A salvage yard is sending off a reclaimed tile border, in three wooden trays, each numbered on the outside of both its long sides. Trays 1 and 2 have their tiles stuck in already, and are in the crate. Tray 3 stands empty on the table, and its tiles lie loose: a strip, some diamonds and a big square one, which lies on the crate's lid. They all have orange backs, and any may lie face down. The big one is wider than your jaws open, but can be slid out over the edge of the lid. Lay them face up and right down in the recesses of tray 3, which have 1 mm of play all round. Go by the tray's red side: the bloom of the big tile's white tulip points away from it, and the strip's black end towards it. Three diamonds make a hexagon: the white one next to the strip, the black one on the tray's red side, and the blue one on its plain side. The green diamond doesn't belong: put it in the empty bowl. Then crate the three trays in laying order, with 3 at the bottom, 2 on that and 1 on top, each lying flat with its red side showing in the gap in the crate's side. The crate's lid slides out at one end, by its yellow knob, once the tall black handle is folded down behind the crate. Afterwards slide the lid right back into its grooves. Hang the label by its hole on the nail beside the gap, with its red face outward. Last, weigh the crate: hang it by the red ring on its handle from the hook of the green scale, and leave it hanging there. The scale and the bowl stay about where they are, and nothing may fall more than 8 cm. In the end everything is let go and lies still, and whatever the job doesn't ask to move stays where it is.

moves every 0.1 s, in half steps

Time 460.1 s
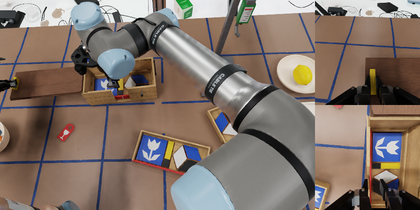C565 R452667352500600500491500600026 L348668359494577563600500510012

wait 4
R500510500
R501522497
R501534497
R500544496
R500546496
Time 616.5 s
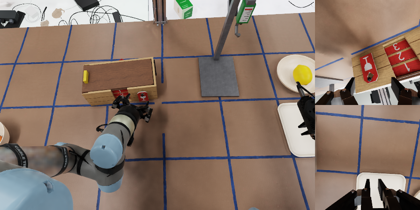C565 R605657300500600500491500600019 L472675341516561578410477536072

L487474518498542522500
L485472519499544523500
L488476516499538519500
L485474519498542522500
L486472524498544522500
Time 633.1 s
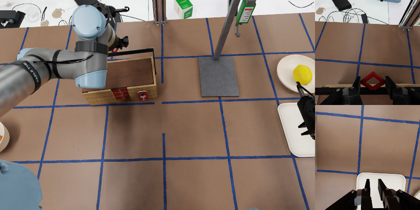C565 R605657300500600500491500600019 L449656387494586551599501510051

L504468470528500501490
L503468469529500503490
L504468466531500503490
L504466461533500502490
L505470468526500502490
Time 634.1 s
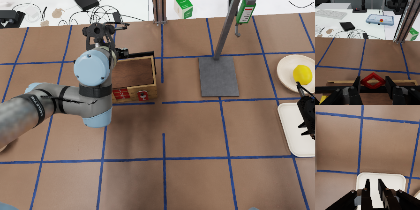C565 R605657300500600500491500600019 L450649377492568573599501510051

L505478463528500501490
L504480461529500503490
L505480459531500503490
L506480456534500504490
L505484463529500503490
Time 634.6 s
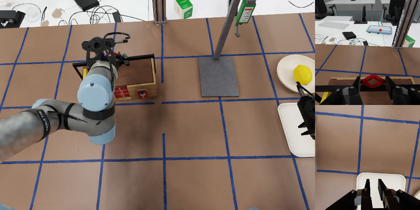C565 R605657300500600500491500600019 L451648372491558581599501510051

L504486473521500500490
L502488483513500500490
L502478492506500499490
L504466495
L504456498
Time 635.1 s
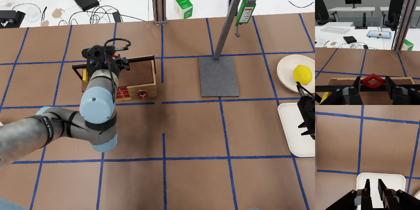C565 R605657300500600500491500600019 L451647369491552585599500510051

L504450498
L513448500
L522452499
L531456499504502500490
L538462498
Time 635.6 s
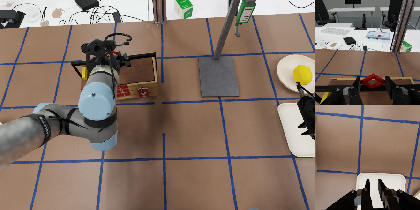C565 R605657300500600500491500600019 L453641369491552585599501510051

L544468497
L546474497
L549476498
L546480497
L546484497504502498490
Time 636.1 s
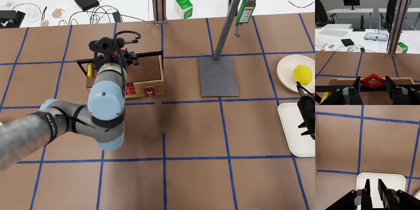C565 R605657300500600500491500600019 L460639368491551586600501509051

L548486496
L549486498
L551486497
L551486497
L551486497502502499490
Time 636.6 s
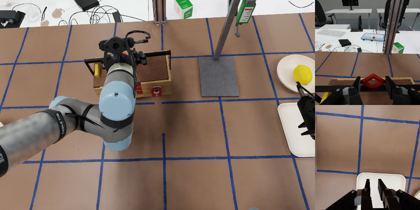C565 R605657300500600500491500600019 L467638368492551586600500509051

L545486498
L545486498
L546486497
L548486496
L551486497502502499490
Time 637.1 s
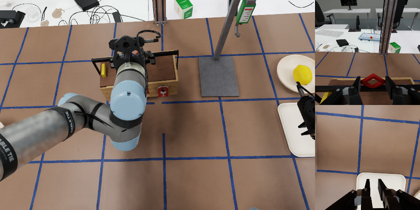C565 R605657300500600500491500600019 L473637368493551586600501508051

L551484497
L551484497
L551484497
L551486497502502499490
L551486497
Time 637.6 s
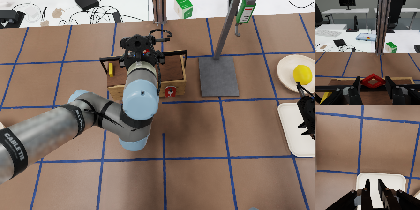C565 R605657300500600500491500600019 L481637367494551586600501507051

L551486497
L551486497
L551486497504502498490
L551486497
L551486497
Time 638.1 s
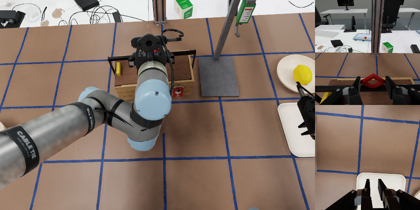C565 R605657300500600500491500600019 L488636367495551586600501506051

L551486497
L551484497502502499490
L551484497
L551484497
L551484497
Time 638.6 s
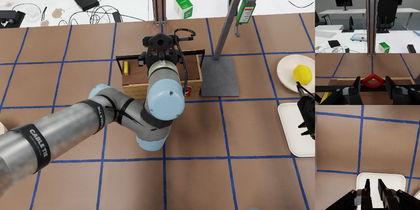C565 R605657300500600500491500600019 L495635367495551586600501505051

L551486497502502499490
L550486496
L550486496
L550486496
L551484497504502498490
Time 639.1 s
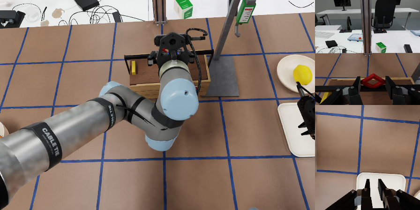C565 R605657300500600500491500600019 L503635366496551586600501504051

L551484497
L551484497
L551486497
L550486496501502497490
L550486496
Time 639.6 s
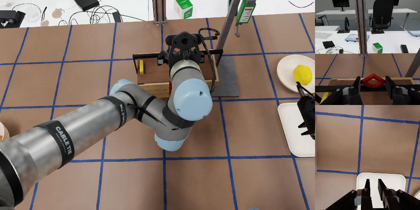C565 R605657300500600500491500600019 L510634366497551586600501503051

L550484496
L551484497
L551484497502502499490
L551484497
L551484497
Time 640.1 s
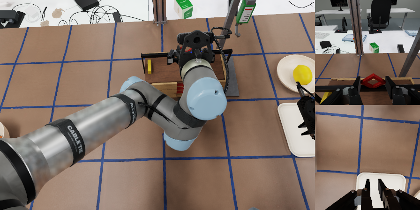C565 R605657300500600500491500600019 L518633365498551586600501502051

L550486496
L550486496
L550486496504502498490
L551484497
L551484497
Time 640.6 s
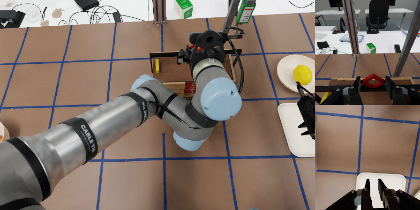C565 R605657300500600500491500600019 L525632365498551586600501501051

L551484497
L551484497502502499490
L550484496
L550484496
L550484496
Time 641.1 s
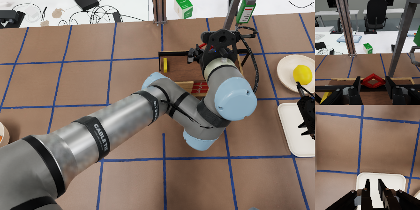C565 R605657300500600500491500600019 L532632365499551586600501500051

L550484496
L551484497501502497490
L551484497
L551484497
L550484496
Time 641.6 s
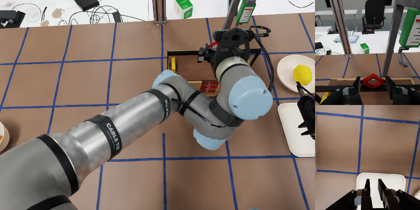C565 R605657300500600500491500600019 L540631364500551586600501500051

L550484496
L548484496
L545486496
L542486498
L539486497
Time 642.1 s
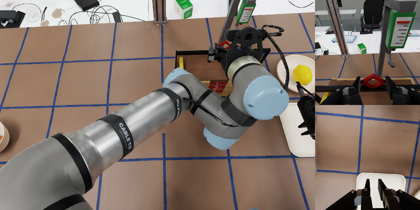C565 R605657300500600500491500600019 L547630364500551586600501499051

L535486497
L533486498
L530486497
L529486498
L526486497
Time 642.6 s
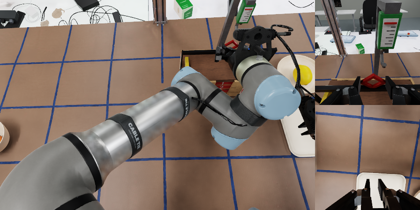C565 R605657300500600500491500600019 L551630364500551586600501499051

L520486498
L517486498
L515486499
L515486499
L515488499
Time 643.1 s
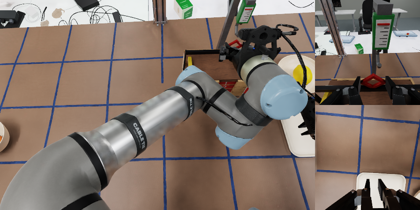C565 R605657300500600500491500600019 L554630364500551586600501499051

L514488497
L512488498
L512488498
L511488499
L511488499
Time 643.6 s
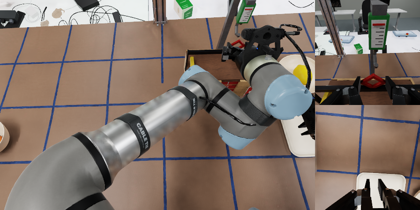C565 R605657300500600500491500600019 L556630363500551586600501499051

L510488497
L508488498
L508486498
L508486498
L509486500
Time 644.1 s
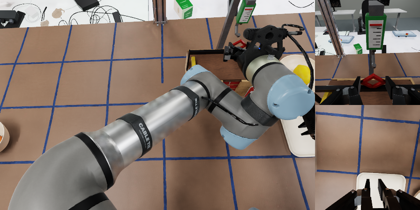C565 R605657300500600500491500600019 L557629363500551586600501499051

L511488499
L511488499
L511488499
L508488498
L504488498
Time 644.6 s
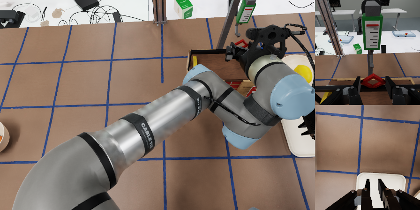C565 R605657300500600500491500600019 L558629363500551586600501499051

L502488499
L502488499
L502488499
L502488499
L502490499
L500492500
L500494500
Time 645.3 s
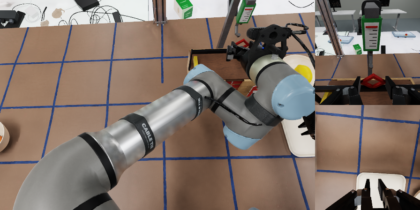C565 R605657300500600500491500600019 L558629363500551586600500499051

L500494500
L499496498
hold
hold
hold
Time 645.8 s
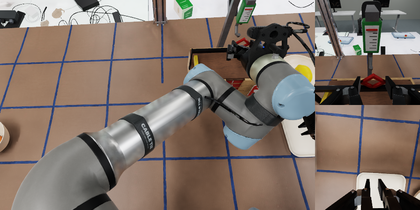C565 R605657300500600500491500600019 L559627363501550586600500499051

L500504500
L500504500
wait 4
L498504513
L497506524
L497506536
L497508536
L496506539
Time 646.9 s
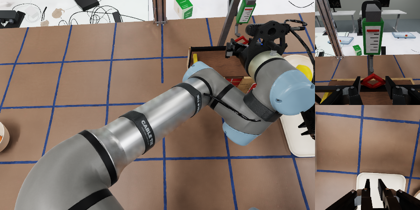C565 R605657300500600500491500600019 L558628366500551586600500499051

L498506542
L498506538
L498504542
L499504544
L500504534
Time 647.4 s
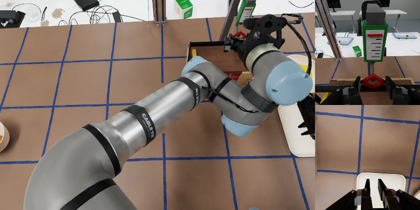C565 R605657300500600500491500600019 L558628372500551586600500499051

L500508534
L500514530
L500514525
L499518523
L500520521
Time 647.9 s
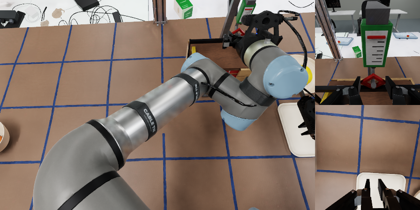C565 R605657300500600500491500600019 L558630376500551586600500499051

L501518518
L500520513
L501520511
L499520507
L500520504
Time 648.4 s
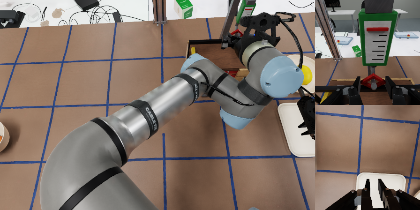C565 R605657300500600500491500600019 L558633377500551586600500499051

L500520504
L499520503
L499520503
L499518503
L499518503
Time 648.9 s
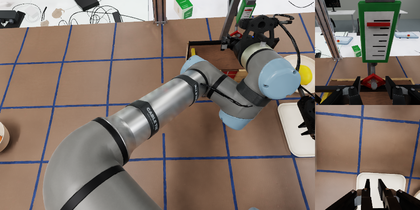C565 R605657300500600500491500600019 L558635378500550586600500500051

L498518501
L498518501
L498518501
L498518501
L498518501
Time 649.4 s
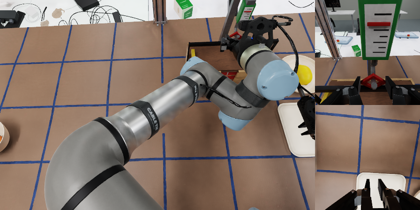C565 R605657300500600500491500600019 L558636378501550586600500499051

L498518501
L498518501
L498518501
L498520501
L498520501
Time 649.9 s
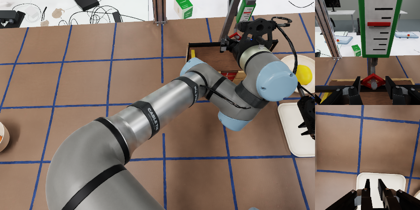C565 R605657300500600500491500600019 L558637378501550587600499499051

L498520501
L498520501
L498518501
L498518501
L498516501
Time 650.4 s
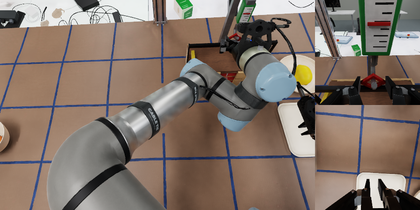C565 R605657300500600500491500600019 L558638378501550587600499499051

L498516501
L498514501
L498512501
L500508500
L500506500
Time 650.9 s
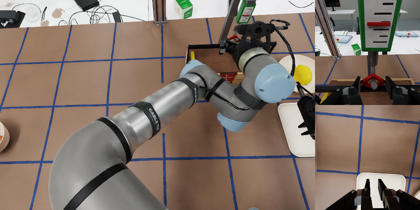C565 R605657300500600500491500600019 L558639378501550586600500499051

hold
hold
hold
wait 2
L500498500500500500514
L500498500500500500514
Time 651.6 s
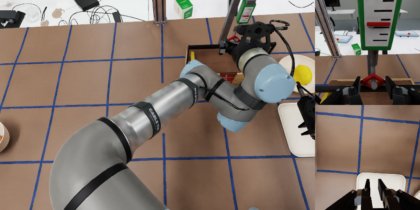C565 R605657300500600500491500600019 L558640378501550586600500499051

L500498500500500500514
L500498500500500500514
L500498500500500500514
hold
hold
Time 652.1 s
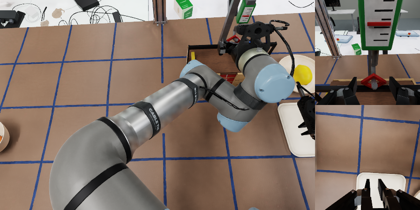C565 R605657300500600500491500600019 L558640378500551586600500500065

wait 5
L500492491
L500486479
L499480469
L500478462
L499478457
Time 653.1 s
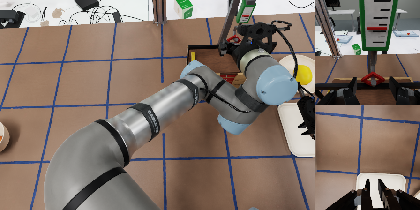C565 R605657300500600500491500600019 L558638375501550586600500499065

L500480462
L499480460
L499478460
L499478460
L499478460
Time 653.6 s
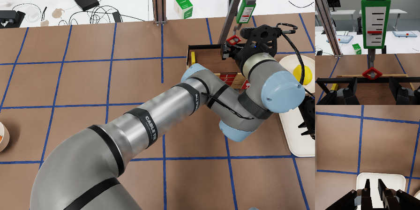C565 R605657300500600500491500600019 L558635370501550586600500499065

L500480462
L499480464
L499484469
L498482467
L499482464
